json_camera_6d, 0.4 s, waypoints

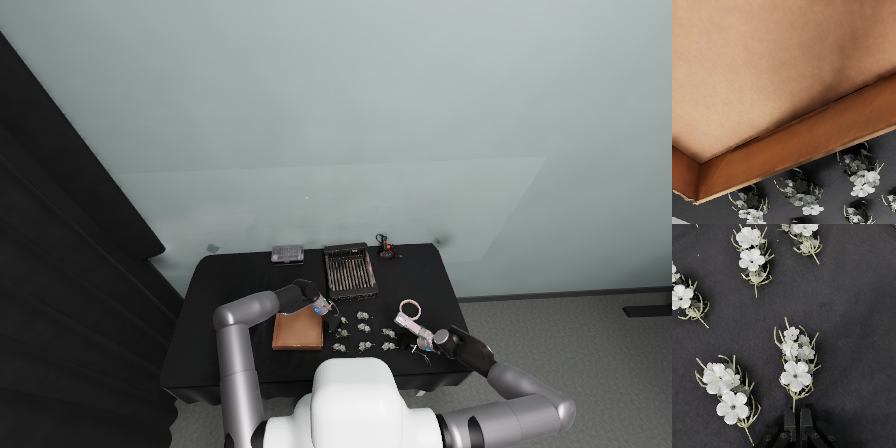R 261 484 1244, -49 25 84, 58 -62 53, 3. L 17 440 1216, 43 75 50, 51 -66 55, 18. Camera 1277, -1 -65 -76
{"right": {"position": [0.261, 0.484, 1.244], "rotation": [-0.646, -0.746, -0.160, 0.584, -0.618, 0.526], "gripper": 0.003}, "left": {"position": [0.017, 0.440, 1.216], "rotation": [-0.741, -0.017, 0.671, 0.514, -0.657, 0.552], "gripper": 0.018}}

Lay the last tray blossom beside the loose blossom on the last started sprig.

{"right": {"position": [0.261, 0.485, 1.244], "rotation": [-0.646, -0.747, -0.159, 0.586, -0.618, 0.525], "gripper": 0.000}, "left": {"position": [0.165, 0.438, 1.231], "rotation": [-0.840, 0.189, 0.508, 0.215, -0.744, 0.632], "gripper": 0.012}}
